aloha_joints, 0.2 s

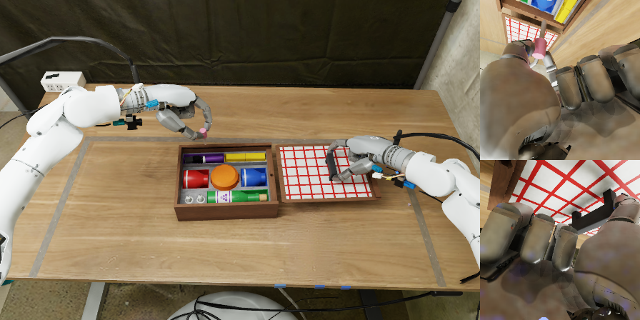R joints -42 -53 -16 -76 -22 29 28, 585 -283 97, 0 37 -93, -100 -1 -1, 66, tips -72 -126 229, -71 -209 229, -31 -147 129, -10 -149 125, 9 -156 118. L joints 15 44 38 -81 4 -25 -40, 578 70 252, -22 -45 -87, 88 -47 2, 14, tips -48 153 215, -47 177 217, -20 149 122, 1 151 118, 20 157 110. Camera 26 -13 889, 59 0 -80, -1 -100 0
[0.257, 0.766, 0.664, -1.418, 0.077, -0.440, -0.691, 0.14, -0.048, 0.153, 0.215, -0.047, 0.177, 0.217, -0.020, 0.149, 0.122, 0.001, 0.151, 0.118, 0.020, 0.157, 0.110, -0.738, -0.932, -0.277, -1.318, -0.378, 0.506, 0.487, 0.70, -0.072, -0.126, 0.229, -0.071, -0.209, 0.229, -0.031, -0.147, 0.129, -0.010, -0.149, 0.125, 0.009, -0.156, 0.118]

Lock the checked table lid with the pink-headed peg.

[0.247, 0.792, 0.648, -1.409, 0.050, -0.460, -0.716, 0.00, -0.048, 0.153, 0.215, -0.047, 0.177, 0.217, -0.020, 0.150, 0.122, 0.001, 0.151, 0.118, 0.020, 0.157, 0.110, -0.738, -0.932, -0.277, -1.318, -0.378, 0.506, 0.487, 0.24, -0.072, -0.126, 0.229, -0.070, -0.209, 0.229, -0.031, -0.147, 0.130, -0.010, -0.149, 0.125, 0.009, -0.156, 0.117]
